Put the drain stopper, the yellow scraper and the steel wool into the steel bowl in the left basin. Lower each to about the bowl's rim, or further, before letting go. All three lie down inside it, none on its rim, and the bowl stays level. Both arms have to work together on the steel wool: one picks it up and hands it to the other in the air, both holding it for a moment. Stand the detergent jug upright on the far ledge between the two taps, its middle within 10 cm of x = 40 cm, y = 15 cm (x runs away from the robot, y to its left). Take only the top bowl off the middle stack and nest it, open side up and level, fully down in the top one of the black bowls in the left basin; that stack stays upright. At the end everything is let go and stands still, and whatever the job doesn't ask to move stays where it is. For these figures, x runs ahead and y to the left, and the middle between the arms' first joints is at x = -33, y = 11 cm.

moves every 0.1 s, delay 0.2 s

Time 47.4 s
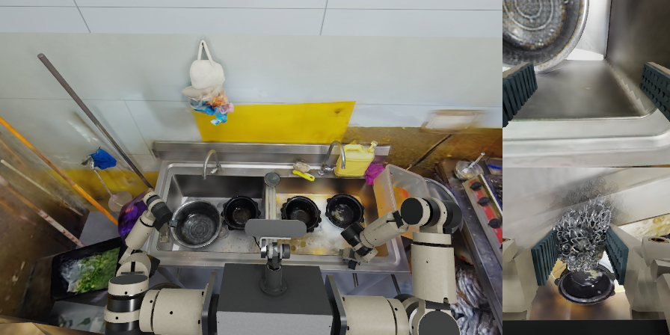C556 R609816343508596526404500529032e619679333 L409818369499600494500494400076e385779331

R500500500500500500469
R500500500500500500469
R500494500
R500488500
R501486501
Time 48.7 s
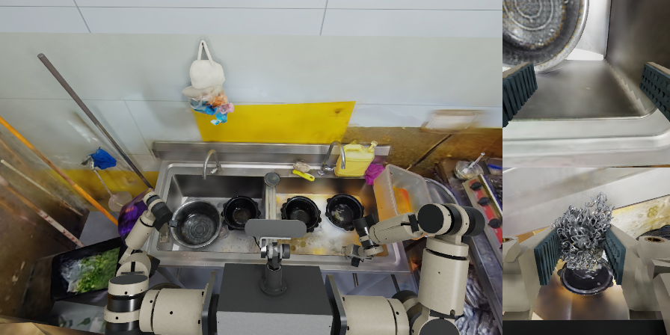C556 R610804343509596526404501529032e624668322 L409818369499600494500494400076e385779331

hold
hold
hold
R497501501500501501490e499501501
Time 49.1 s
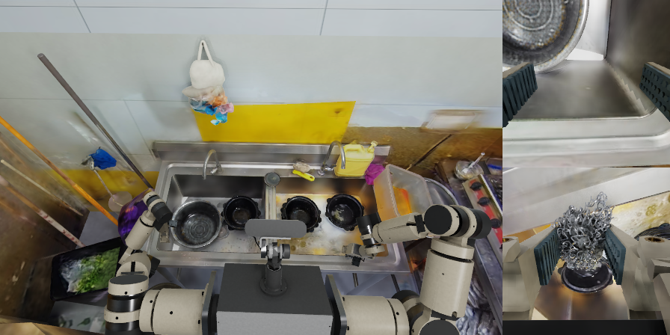C556 R610804343508596526404500529032e626668321 L409818369499600494500494400076e385779331

R488504506500504504490e497503504
R477507512500508508490e495506508
R468509517501511512490e494509511
R458510521501514515490e492513514
R448510525499517518490e490516516
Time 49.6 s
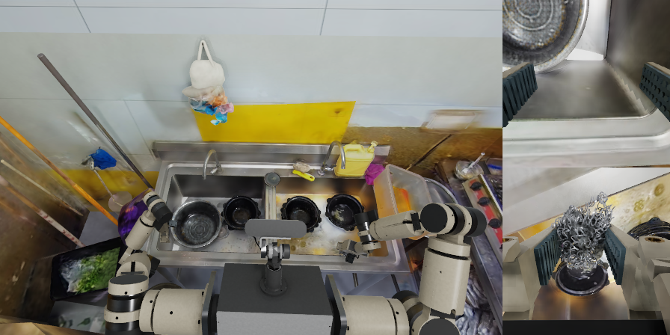C556 R602806347502596527408491538032e625670324 L409818369499600494500494400076e385779331

R439509529498519522490e489518517
R432507531497521524490e487521518
R426503532495522526490e486524518
R422498533494522529490e486526518
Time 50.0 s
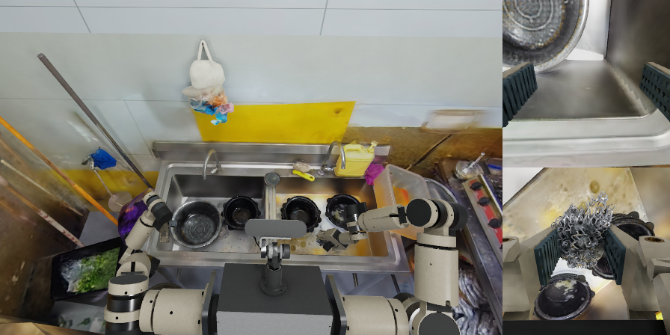C556 R578810360479593529429465561032e620677331 L409818369499600494500494400076e385779331

R420493532492522530490e485528517
R422487533490521530490e486530517
R422481531488520532490e485530514
R428476530487518531490e485529512
